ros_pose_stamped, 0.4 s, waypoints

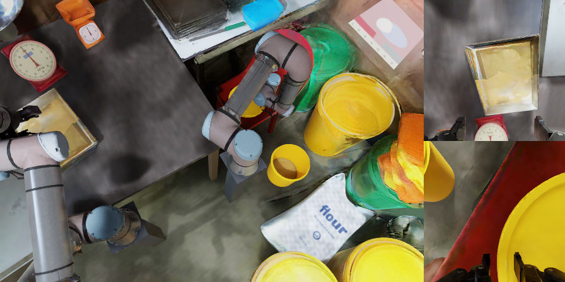R 337 -719 421, 0 0 -100, 82 58 0, 33. L 378 364 1209, 48 1 -88, -2 100 -1, 87. Camera -278 24 2023, 33 -19 -93, -49 -87 0
right_pose: {position: {x: 0.3367, y: -0.7190, z: 0.4210}, orientation: {x: -0.461, y: -0.887, z: 0.000, w: 0.000}}
right_gripper: {position: 0.0330}
left_pose: {position: {x: 0.3784, y: 0.3642, z: 1.2086}, orientation: {x: -0.012, y: 0.969, z: 0.000, w: 0.246}}
left_gripper: {position: 0.0871}

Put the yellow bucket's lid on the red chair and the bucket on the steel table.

right_pose: {position: {x: 0.2579, y: -0.6768, z: 0.5305}, orientation: {x: -0.461, y: -0.887, z: 0.000, w: 0.001}}
right_gripper: {position: 0.0449}
